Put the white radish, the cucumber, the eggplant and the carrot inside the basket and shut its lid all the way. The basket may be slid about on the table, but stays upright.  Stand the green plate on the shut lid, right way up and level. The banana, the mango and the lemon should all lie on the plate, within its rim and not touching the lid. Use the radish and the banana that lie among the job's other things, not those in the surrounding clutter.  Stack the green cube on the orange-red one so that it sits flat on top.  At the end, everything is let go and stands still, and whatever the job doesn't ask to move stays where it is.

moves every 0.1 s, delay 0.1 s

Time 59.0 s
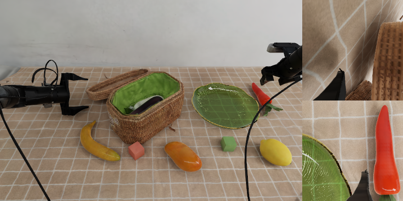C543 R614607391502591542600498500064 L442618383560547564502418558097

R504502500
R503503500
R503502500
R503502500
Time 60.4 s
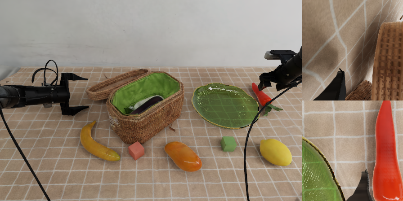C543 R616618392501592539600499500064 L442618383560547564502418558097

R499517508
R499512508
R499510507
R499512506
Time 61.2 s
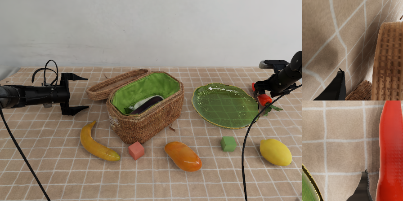C543 R616627394502592540600498500064 L442618383560547564502418558097

R498512503
R498507504
R498503504
R498500503
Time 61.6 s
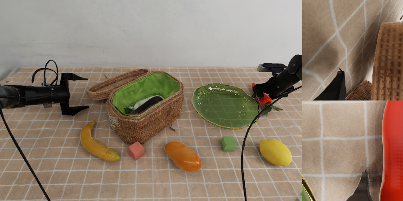C543 R616630394501592538600499500064 L442618383560547564502418558097

R498499504
R498498504
R498498504
R498499503
R498499502
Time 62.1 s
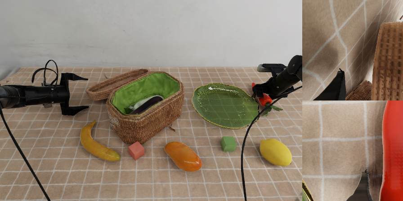C543 R617630395502592539600499499064 L442618383560547564502418558097

R498500501
hold
hold
hold
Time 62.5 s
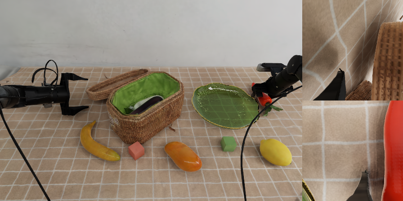C543 R616630395502592540600498500064 L442618383560547564502418558097

hold
hold
hold
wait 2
R500498500500500500460
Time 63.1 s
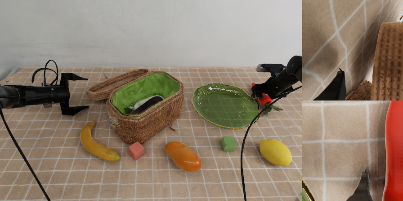C543 R616630395502592539600498500064 L442618383560547564502418558097

R500499500500500500460
R500499500500500500460
R500499500500500500466
R500499500500500500467
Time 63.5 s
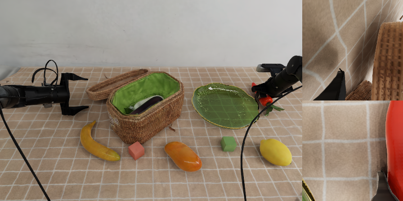C543 R616630395502592539600498500034 L442618383560547564502418558097

R500499500500500500467
hold
R500482496
R500464493
R486453493501502504490
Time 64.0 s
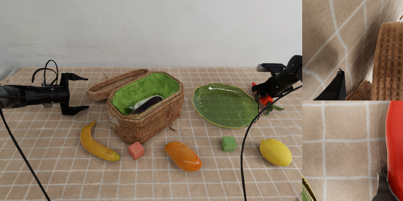C543 R615625394501592539600499500034 L442618383560547564502418558097

R474448496502506507490
R462461501503508510490
R455475505503509512490
R454485507502509513490
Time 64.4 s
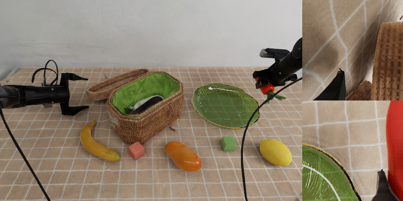C543 R604612395496590543599508492034 L442618383560547564502418558097

R466493505501508510490
R467493504501508510490
R465490504501508511490
R460487505502509513490
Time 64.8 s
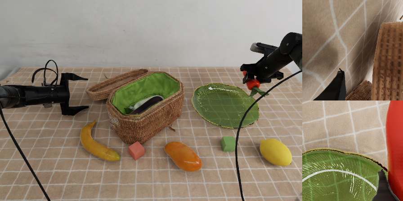C543 R594610396491590544597517484034 L442618383560547564502418558097

R467489504502507510490
R466488504502508510490
R464489503501508511490
R459488502501509513490
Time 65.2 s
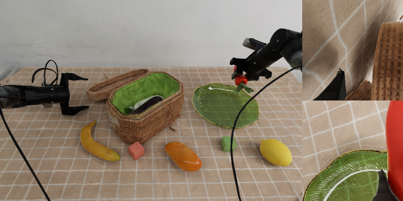C543 R582607397485588546593528476034 L442618383560547564502418558097

R467491502501507511490
R467489501500507511490
R465488500500508512490
R461487499499509513490
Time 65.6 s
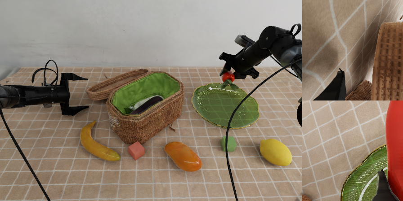C543 R570605397479586547587539468034 L442618383560547564502418558097

R467488499500506510490
R466488498500506511490
R465486498500507512490
R461485497499509514490
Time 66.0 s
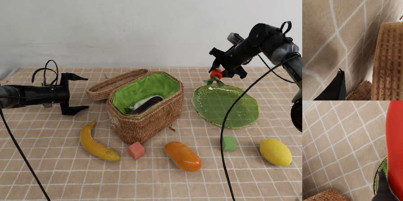C543 R559601397473583548579548461034 L442618383560547564502418558097

R469489497499506511490
R468490495498506511490
R466490494497506512490
R461488493496508513490
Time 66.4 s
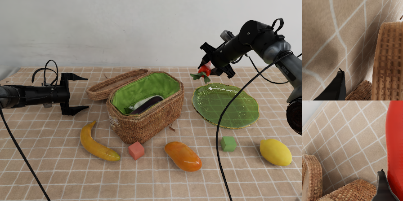C543 R547598395466581548569556454034 L442618383560547564502418558097

R469490494497506510490
R469487493498506511490
R467485492497506512490
R462483491496507514490
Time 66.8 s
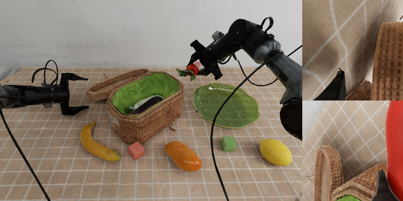C543 R536595392460579547558561447034 L442618383560547564502418558097

R471488493497505510490
R470487491497505511490
R468485489496506512490
R463484487495507514490
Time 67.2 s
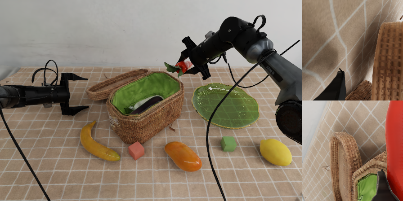C543 R525591389454576546547565440034 L442618383560547564502418558097

R472489490496505510490
R471491488495504510490
R470490487493505511490
R466488485492506513490
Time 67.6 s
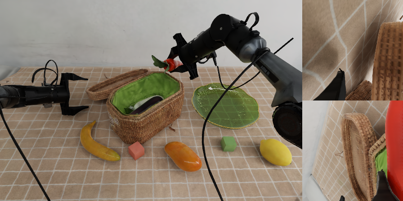C543 R514588384448573544535565433034 L442618383560547564502418558097

R461492481490507513490
R459497479488507512490
R466500483489506510490
R479515490490504505490
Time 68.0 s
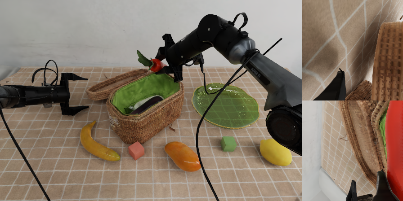C543 R502586378443571540523561424034 L442618383560547564502418558097

R491528497491502500490
R498536500491501497490
R501536501491500496490
R503525501494500497490
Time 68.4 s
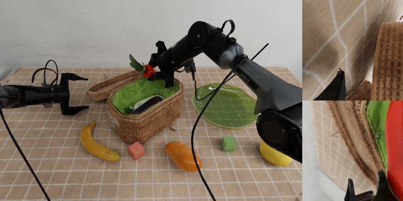C543 R499594377443574534521554419034 L442618383560547564502418558097

R503520501496500497490
R503517501497501497490
R504518501497501497490
R504518501497500497490
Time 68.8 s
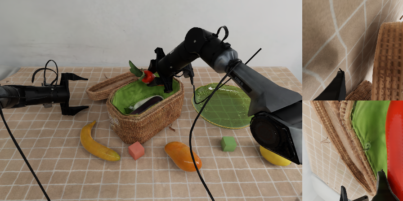C543 R499598377444576532522551417034 L442618383560547564502418558097

R503518501498500497490
R503519501497500497490
R503519501498500497490
R502518501498500498490
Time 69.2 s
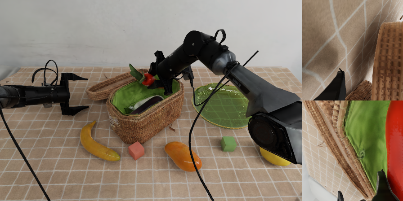C543 R499601377445578531523549416034 L442618383560547564502418558097

R502514501498500498516
R502511501499500498516
R502509502499500498513
R502507501
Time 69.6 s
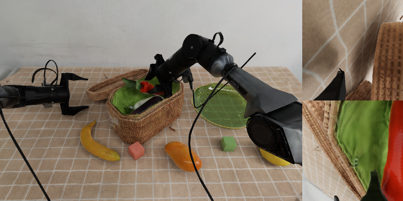C543 R499603377445578530523548415048 L442618383560547564502418558097

R502507501
R502508500
R502506500
R502504500
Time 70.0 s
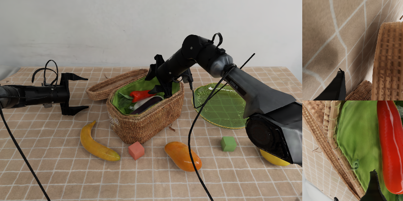C543 R500604377446579530523548415048 L442618383560547564502418558097

R501502500
hold
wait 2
R501493500501500501500 L503500503504500498500
R501487500502500502500 L506499506509499496500
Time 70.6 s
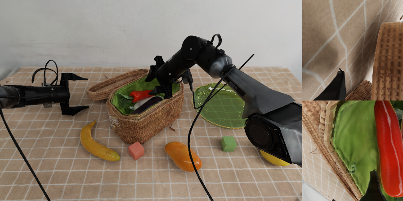C543 R500605377446579529523547415048 L442618383560547565502418557097

R500481500503500502500 L512500513509499496500
R500476499504500502500 L517502517506499497500
R502475499504499502500 L522502520
R505474499504499502500 L525500521
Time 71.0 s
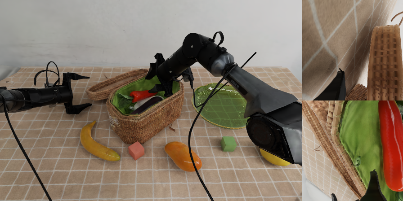C543 R500601377446578531523550416048 L446618388561539569499414551097

R512477499504498501500 L515491518506502504500
R517479499504498500500 L506483513510503507500
R522482498504498500500 L499475510515505511493
R522485498503498499500 L497470507518506514493
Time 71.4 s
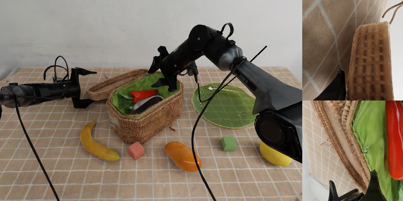C543 R504595377446577533525552418048 L449616393561537570505410543095

R522486497503497499500 L497465506520507516493
R523487497503497499500 L497459504521508517500
R524489495502497499500 L500457502522509517495
R524491494502497499500 L502457499522510517500
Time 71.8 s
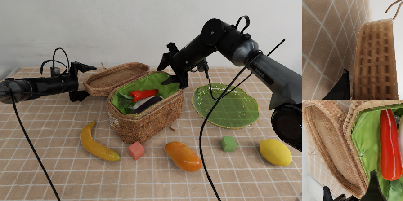C543 R513592376447578533529553420048 L447607395561534572526406522086

R524493492502497499500 L505459496521511517500
R524493491502497499500 L507461494520511517500
R524493492502497499500 L509462491520511517500
R524492493503497499500 L511463489520512518500
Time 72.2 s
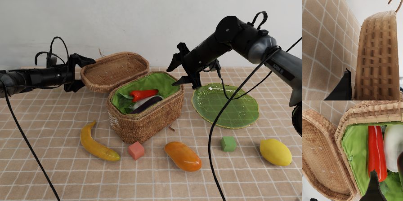C543 R521591373448579531533553422048 L447598395563531571545411500085

R524492492503497499500 L512465487520512518494
R524493491503497499500 L514468485519513517494
R523494491502497499500 L515472483518513517495
R523495491502497499500 L517474482518513517500
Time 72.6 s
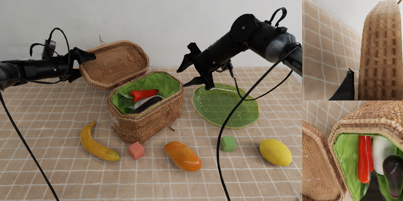C543 R528590371449580531536553423048 L448590392565530570558421480079

R523497491502497499500 L518476480518513517500
R523499489502497499500 L519478479517513517500
R523500489502497500500 L520480478517514517494
R523500489503497500500 L521481477517514517494
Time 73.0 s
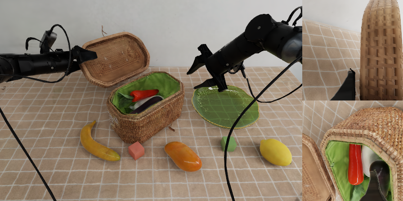C543 R537591367449581530540553425048 L451584387567530567569442457074

R523500492503496500500 L523483475517515517494
R523501495504496499500 L525484474517515517500
R523502497504497499500 L526487473517516517494
R523504495503497499500 L527489472516516517495
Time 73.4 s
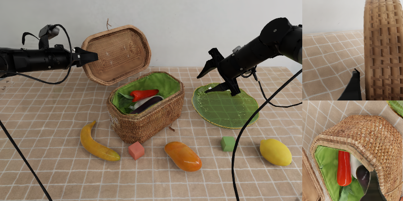C543 R544592365449581529544553427048 L454579382569531565572462442068

R523504496503497499500 L527491471516516517493
R523504496504496499500 L527494470516516516495
R523505498504496499500 L528496469515516516494
R522506499504496500500 L528498469515516516500
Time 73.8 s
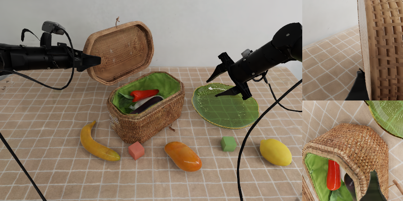C543 R552595364450582529548554430048 L459575375572533560567487427060

R522507500503496500495 L526499471514514518500
R522507499503496500495 L524500473514513518500
R522509499503496500500 L521502477513511519500
R521512498502496500500 L517503481513509519500
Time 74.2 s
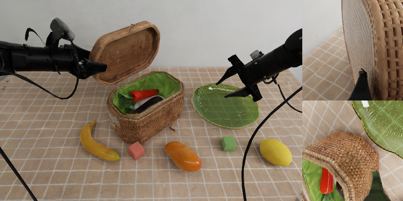C543 R560597365450581531551556435044 L466574368574539555555512417059

R521514498502496500500 L515505484513507520500
R521515498501496500500 L515507485512507521500
R521514498502496500500 L515510485511507522504
R521514498502496500500 L515513485510507523500
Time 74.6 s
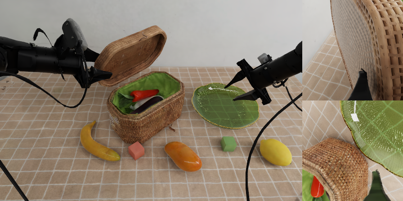C543 R567600365450581531554557438044 L471575363569547554542535416060

R521514497502496500495 L514515486510507523506
R521514497502496501495 L513515487510506524505
R522514496502496501500 L512515489511505524506
R521514496502496501500 L510515490511505523500
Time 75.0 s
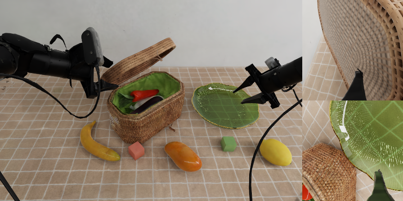C543 R575604365450581531557558442039 L476579358561559553522552418067

R521513495502496501500 L509515491512504523506
R520513495502496501500 L508514493513504523505
R521513494503496501500 L507514494514503522507
R521513494503496501500 L507513495514503521505
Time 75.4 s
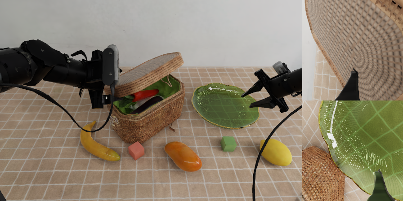C543 R583607364449580532560559446039 L480585355549566557501565424075

R521513494503496501495 L507511496516504520506
R520513494503497501495 L507509497517505519505
R519512493503497501500 L507505495517506516505
R518512493504497501500 L508501493516506513500
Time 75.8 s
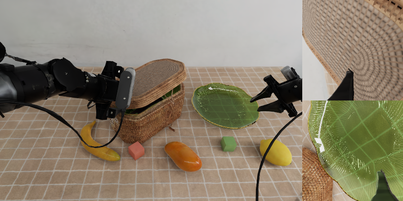C543 R590611362449579533562561451035 L482590352538568563479573434083

R517510493504497501500 L503496488512504507500
R514509494503497502500 L499492485508501502500
R511508495502498502500 L497493484504500499500
R505505496 L498494489
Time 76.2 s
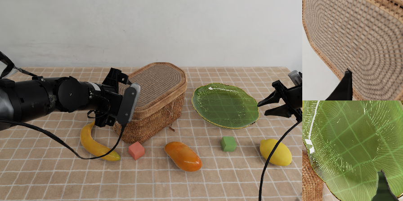C543 R596614361448578534564562455035 L482589348536564567472576442084

R503504496 L499496491
R503504496501499502500 L499497491
R504505496 L499497491
R504505496501499502500 L499497491
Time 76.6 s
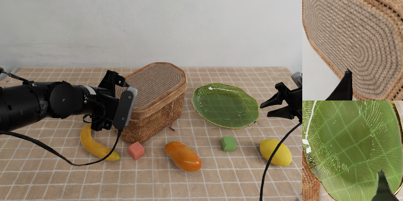C543 R598614360448578535564563456035 L481589345536564567472577442084

R503505496 L499497491
R503504496501499502500 L499497491
R502504496 L500497493
R500503496 L501497496
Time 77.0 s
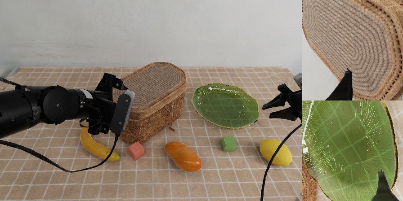C543 R600615360448577535565563458035 L480589342536564567472577442084

R499503497 L501497498
R498502498 L501497499
R498502498 L501498500
R498502498 L502498500
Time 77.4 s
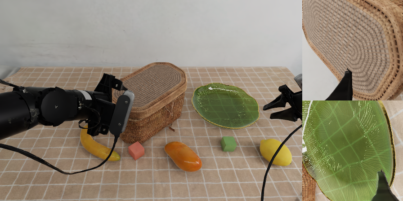C543 R600615359447577535565564458035 L480588342536564568472577442084

R498502498 L502498500
R499501499 L501498500
hold
hold
